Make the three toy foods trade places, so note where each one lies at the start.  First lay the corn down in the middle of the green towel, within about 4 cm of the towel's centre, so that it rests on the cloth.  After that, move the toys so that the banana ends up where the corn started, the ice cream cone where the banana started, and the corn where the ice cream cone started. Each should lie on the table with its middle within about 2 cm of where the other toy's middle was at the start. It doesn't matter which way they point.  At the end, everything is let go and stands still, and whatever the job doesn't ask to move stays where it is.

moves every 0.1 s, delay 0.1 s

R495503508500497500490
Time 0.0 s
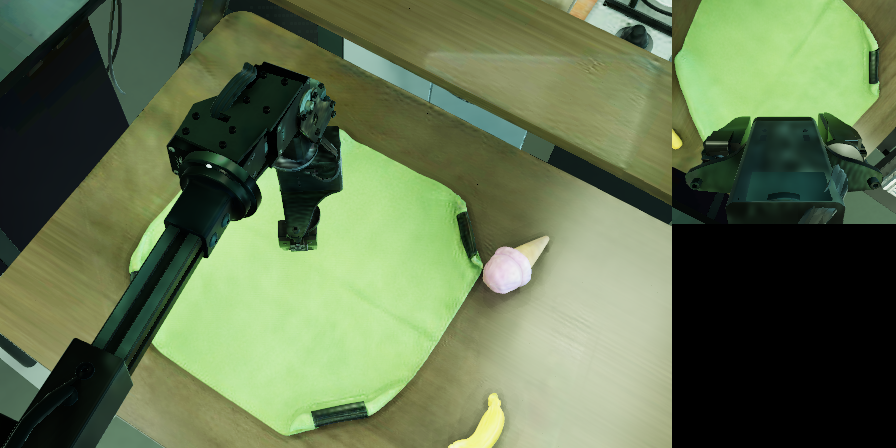C565 R489655323503600500496500600056

R492506516500494500490
R486512525500492501494
R482512532501491500500
R480512534501491500500
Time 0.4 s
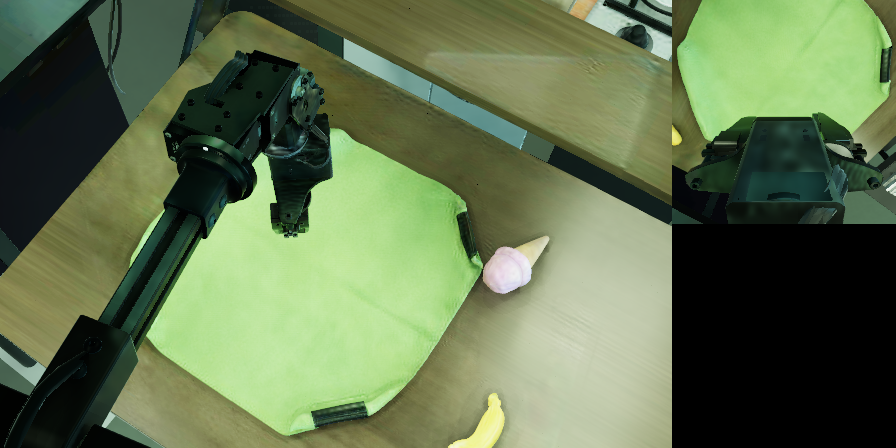C565 R486658329502600499490502599047

R480513535501491501500
R480513536501492501500
R479514535500492500500
R484511523500493500500
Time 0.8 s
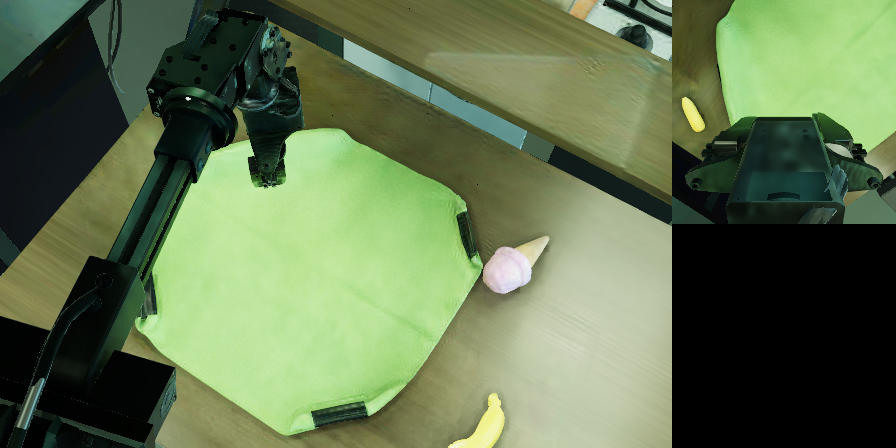C565 R480663342502600502481499598047

R484512522500493501500
R483511528501493501500
R480514532500492501500
R484512521499493501500
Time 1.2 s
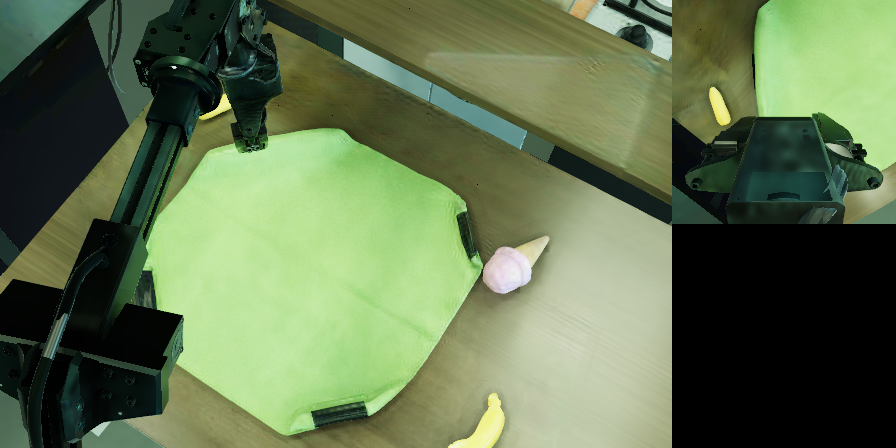C565 R475666352501600503475498597047

R483514520499493501500
R483515526500492500500
R482518529500492500500
R484517519499493501500
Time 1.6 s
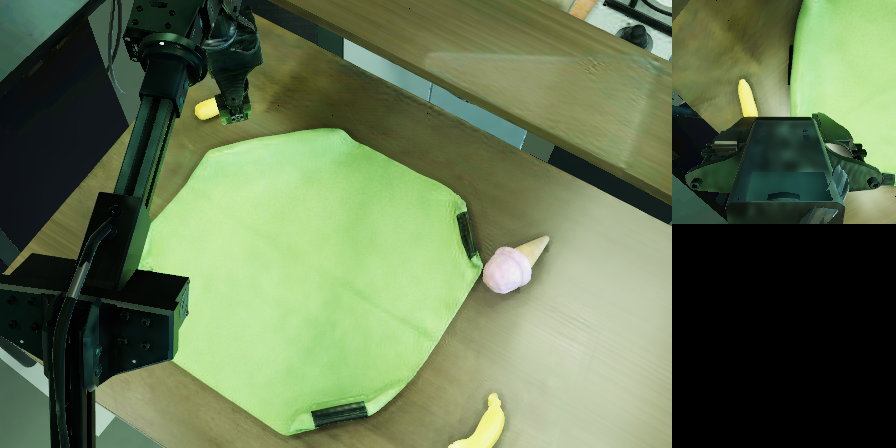C565 R471670360501600504470497595047

R487517514500493501500
R490515513502494500500
R491513513502495500500
R491512511502495500500
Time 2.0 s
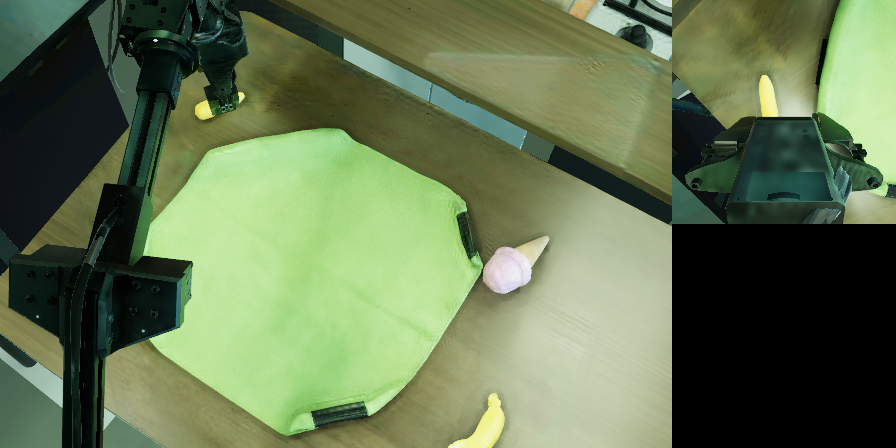C565 R467676366500600504464496593047

R492510510502495500500
R493507507502496500500
R495506505502496500500
R497506504501496500500
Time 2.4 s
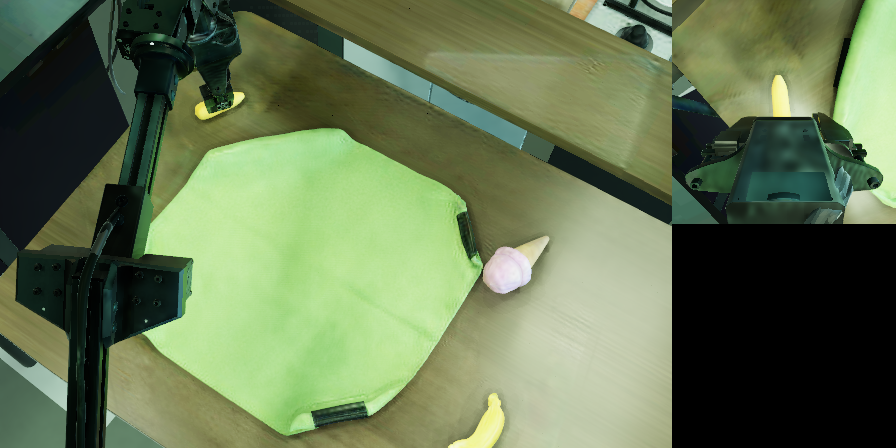C565 R466679368500600505462495592047

R497508503500497501500
R497510503500497501500
R497506504501496500500
R498502504502497500500
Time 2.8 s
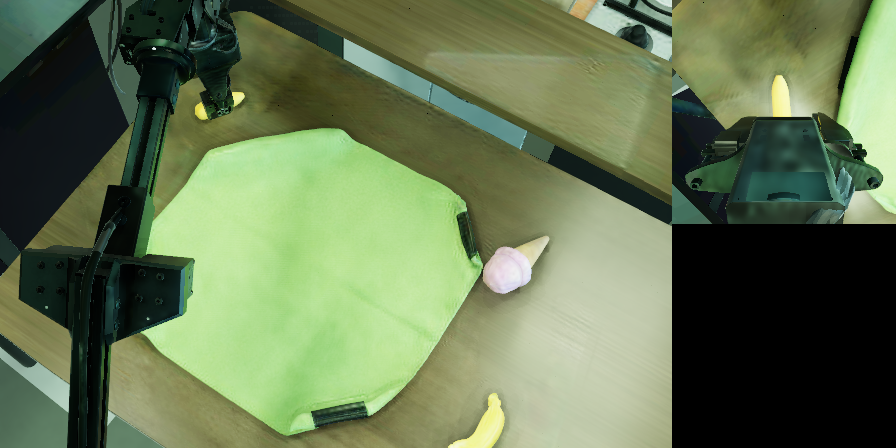C565 R465683368499600503460497591047

R498500504502498500500
R498498503
R498499502
R498498503
R499498502
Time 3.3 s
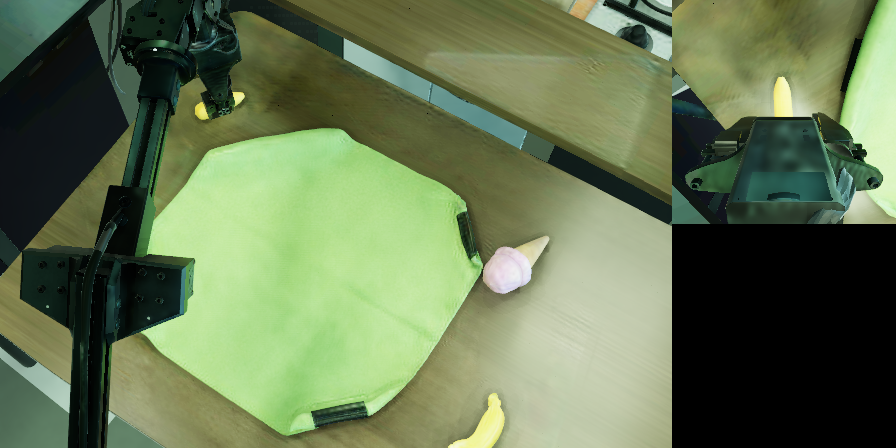C565 R465683369499600504459496591047

R498499501
hold
hold
hold
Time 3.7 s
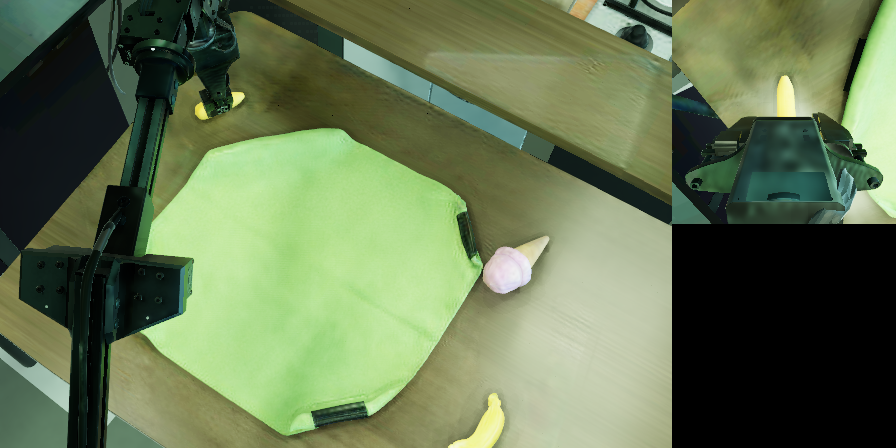C565 R465683369499600505458495591047

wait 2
R502503500
R505504500
R507505499
R506506499
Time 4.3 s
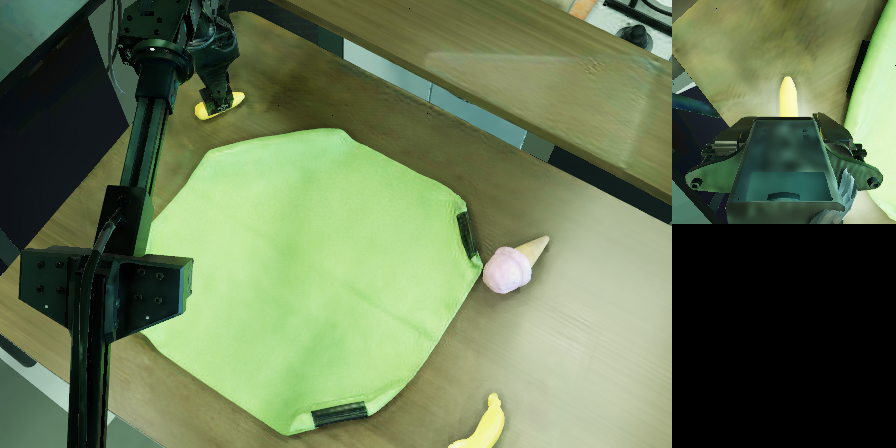C565 R465683370500600507457494590047

R506507498
R505510498
R505511497497501500500
R505511496497501500500
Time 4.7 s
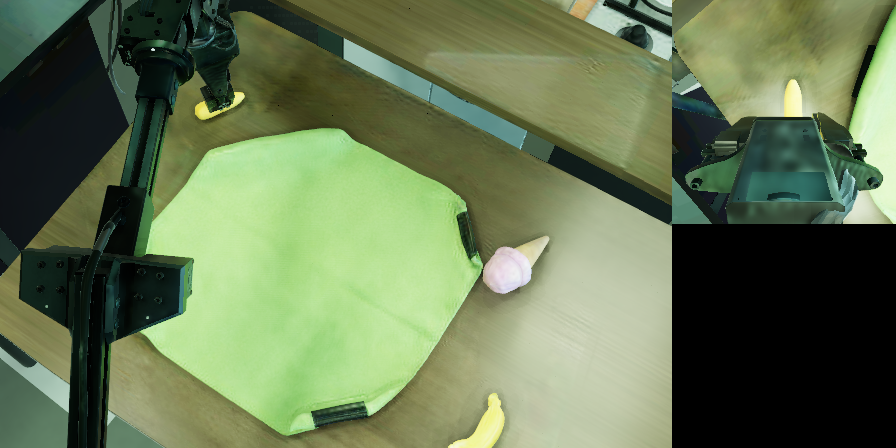C565 R465684371500600508456492590047

R505511496497501500500
R505511497
R505513497497501500500
R505512496497501500500
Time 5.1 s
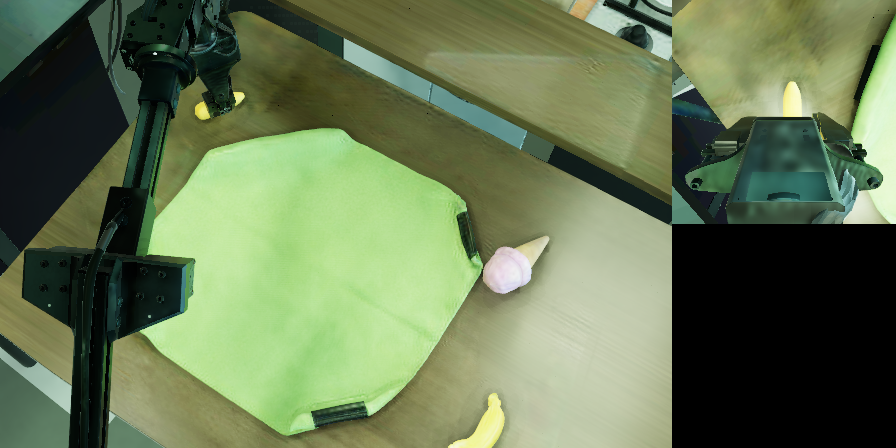C565 R465687371500600507456493590047

R505512496
R505511497
R505513496
R505512495497501500500
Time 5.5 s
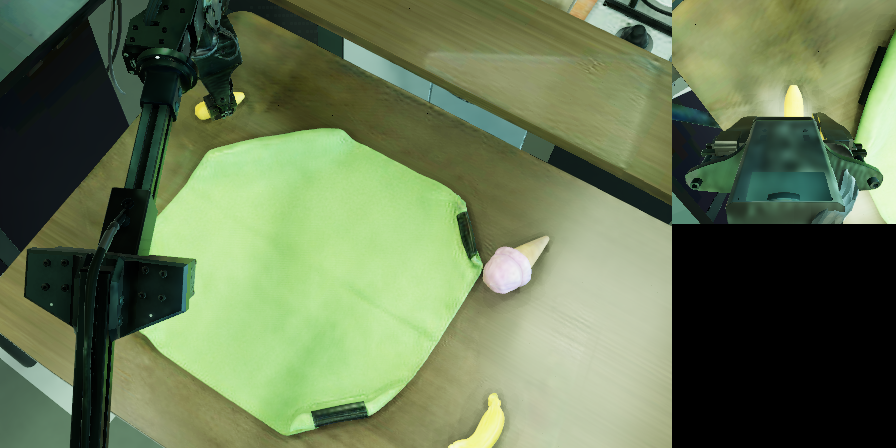C565 R465688371500600508456493590047

R505511495497501500500
R505508495497501500500
R505506495497501500500
R505507495497501500500
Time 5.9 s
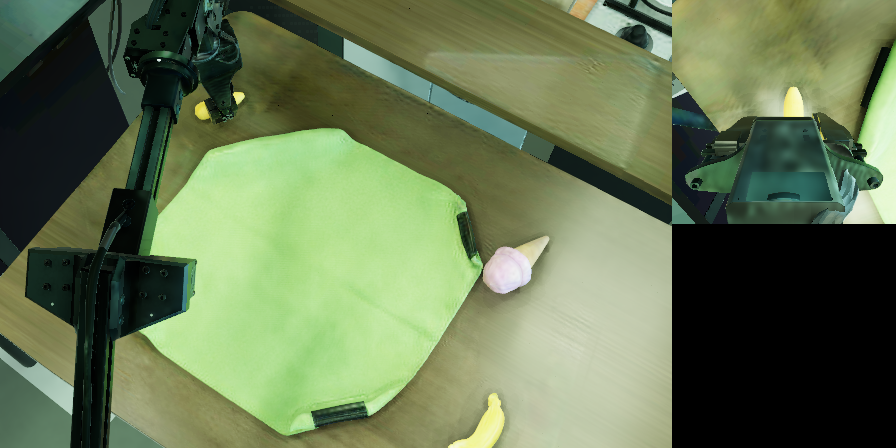C565 R465689371500600508456493590047

R505507495497501500500
R504505496
R503503497
R502501499
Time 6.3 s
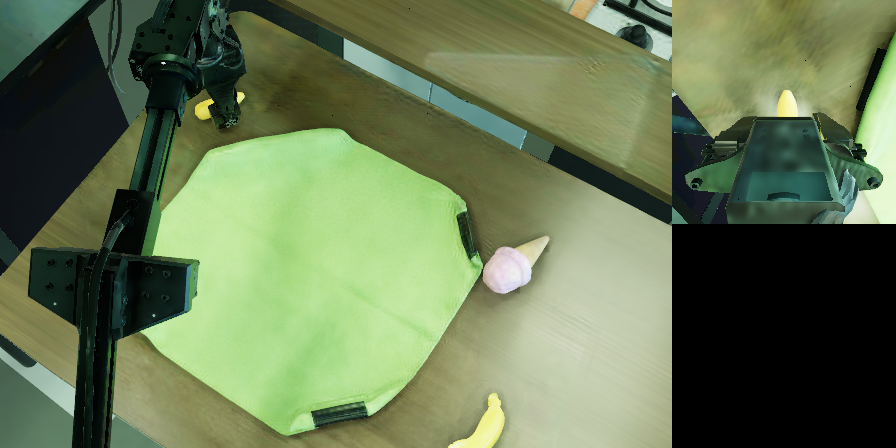C565 R466691370500600506457495590047

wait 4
R500500500
hold
hold
R499500499499500500460
R500500499499500500460
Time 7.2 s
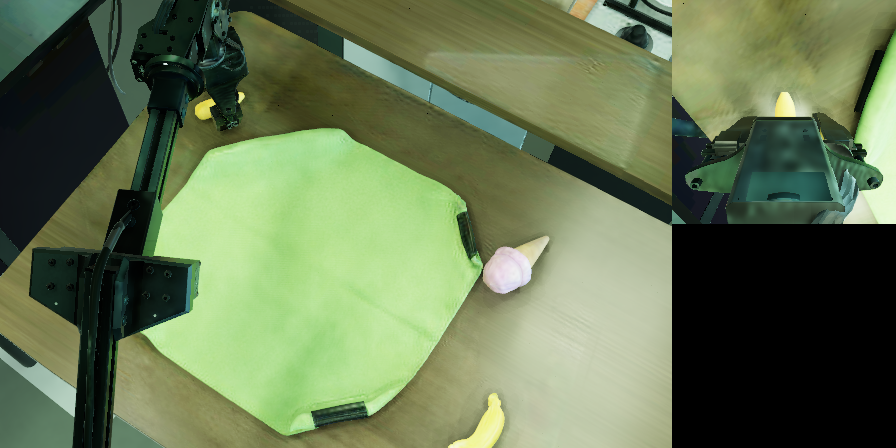C565 R466691370500600505457495590039

R499500500500500500469
R499500500500500500484
R500500501500500500484
R500500500500500500484
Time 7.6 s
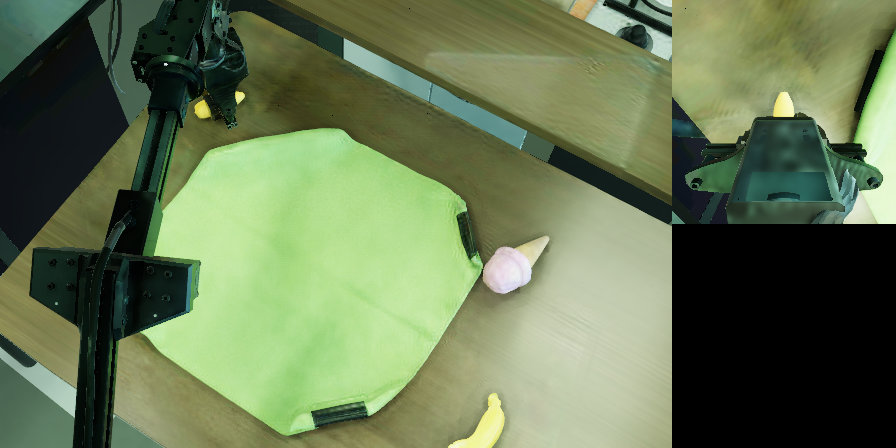C565 R466691370499600505457495590017

R500490500
R500480500
R501472499502500500490
R502463501505499500490
R508469488502496500490
